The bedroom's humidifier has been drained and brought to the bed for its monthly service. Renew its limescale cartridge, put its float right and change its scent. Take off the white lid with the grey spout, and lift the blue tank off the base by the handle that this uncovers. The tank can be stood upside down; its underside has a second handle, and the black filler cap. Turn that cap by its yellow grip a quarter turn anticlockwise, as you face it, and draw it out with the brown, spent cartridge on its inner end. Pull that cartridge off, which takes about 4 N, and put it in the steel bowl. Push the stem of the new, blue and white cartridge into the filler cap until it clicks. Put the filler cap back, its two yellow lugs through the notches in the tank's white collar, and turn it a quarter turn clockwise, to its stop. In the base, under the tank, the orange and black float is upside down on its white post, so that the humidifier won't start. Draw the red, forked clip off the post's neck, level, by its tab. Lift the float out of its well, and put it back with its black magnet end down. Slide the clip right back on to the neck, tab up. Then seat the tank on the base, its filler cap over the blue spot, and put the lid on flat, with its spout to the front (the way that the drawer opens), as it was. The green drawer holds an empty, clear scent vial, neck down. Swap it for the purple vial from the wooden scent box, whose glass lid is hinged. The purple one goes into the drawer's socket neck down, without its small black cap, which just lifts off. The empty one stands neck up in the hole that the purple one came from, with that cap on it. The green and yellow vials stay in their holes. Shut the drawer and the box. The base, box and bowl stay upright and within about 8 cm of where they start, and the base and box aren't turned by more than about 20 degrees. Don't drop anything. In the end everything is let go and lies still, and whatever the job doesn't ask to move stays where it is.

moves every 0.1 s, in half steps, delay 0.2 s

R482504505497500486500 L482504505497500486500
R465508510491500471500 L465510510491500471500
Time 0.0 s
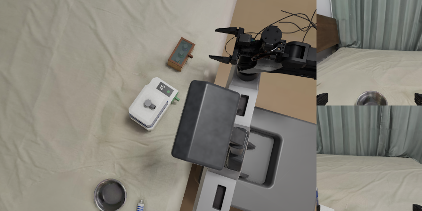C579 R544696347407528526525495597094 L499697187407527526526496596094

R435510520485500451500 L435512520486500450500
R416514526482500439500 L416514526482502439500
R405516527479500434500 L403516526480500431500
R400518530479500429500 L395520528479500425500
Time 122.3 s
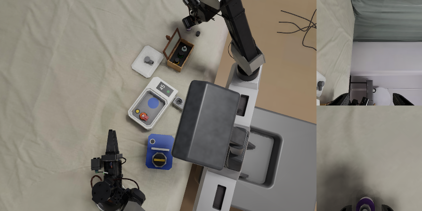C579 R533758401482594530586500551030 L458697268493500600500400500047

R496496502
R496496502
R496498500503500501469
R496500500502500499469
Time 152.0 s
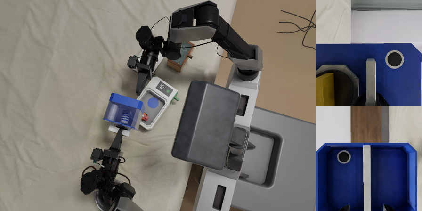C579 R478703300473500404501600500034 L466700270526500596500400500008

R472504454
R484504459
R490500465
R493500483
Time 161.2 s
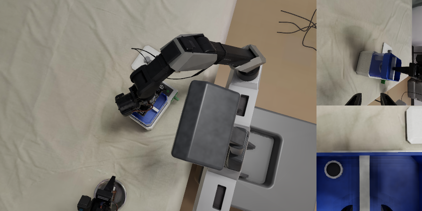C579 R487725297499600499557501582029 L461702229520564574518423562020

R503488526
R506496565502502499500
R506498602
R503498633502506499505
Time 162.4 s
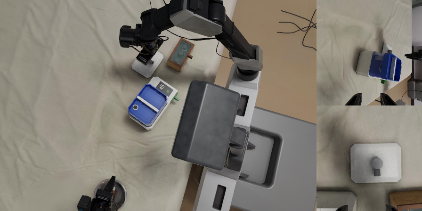C579 R488735350500600501557499582039 L461702229520564574518423562020

R494574506499498503500
R491532500
R496510502
hold
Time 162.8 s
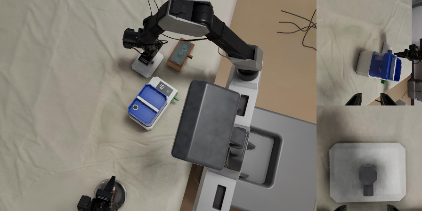C579 R488751352500600500555500583041 L461702229520564574518423562020

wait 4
R487518509
R475536521
R474554523501500497500
R485562518
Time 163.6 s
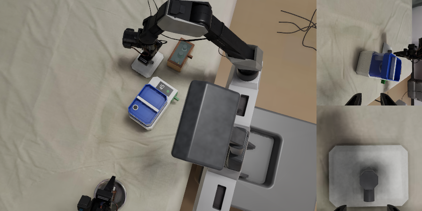C579 R486753354499600500555501584041 L461702229520564574518423562020

R495558507
R503550501
R502528499
R499508498500498500500
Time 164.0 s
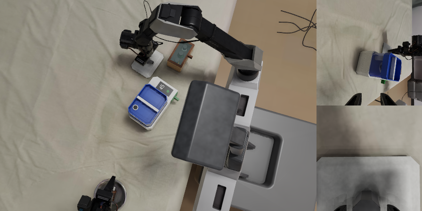C579 R483763356500600501555500584041 L461702229520564574518423562020

hold
hold
R497500499500500500471
R497500499500500500471
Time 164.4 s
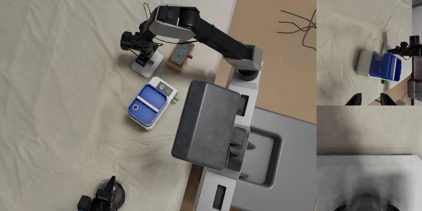C579 R484764356500600500554499584041 L461702229520564574518423562020

R499502498500500500482
R497502499500500500488
R500500500500500500488
R500500500500500500488
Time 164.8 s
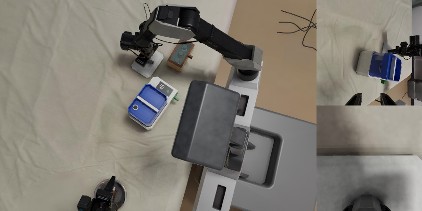C579 R483764356500600500554500584026 L461702229520564574518423562020

hold
R498484501
R496466502
R491424500500500504490
R487390501502500508490
R485362490501500511490
R485350481500500509490
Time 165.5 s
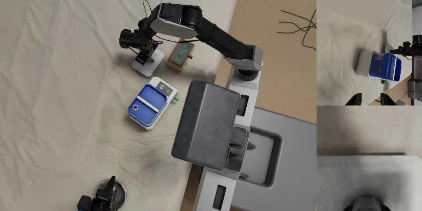C579 R484754356502600500554499584026 L461702229520564574518423562020

R490352457499500507490
R494360444501500506490
R505378417
R506392399499496503490
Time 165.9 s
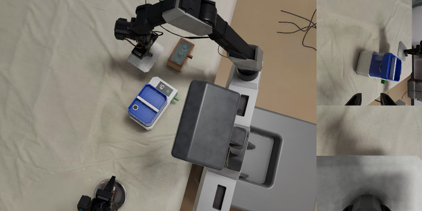C579 R483728350499600500555500583026 L461702229520564574518423562020

R512414377496494502490
R514432367496494502490
R520456359498494501490
R519472357
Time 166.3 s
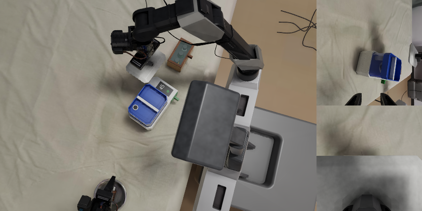C579 R486711329499600499556501583026 L461702229520564574518423562020

R519490357499494498490
R520502361501494497490
R518530399503496496490
R520552432503498494490
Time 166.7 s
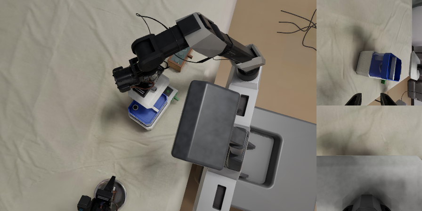C579 R489707303498600499557502582026 L461702229520564574518423562020

R511558471503502496490
R499554489
R499530498
R498508501
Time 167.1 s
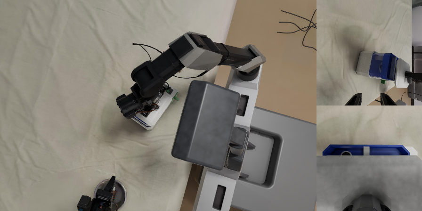C579 R491717294501600500556499583026 L461702229520564574518423562020

hold
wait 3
R490506510501502502490
R482512517
R478516519502502504490
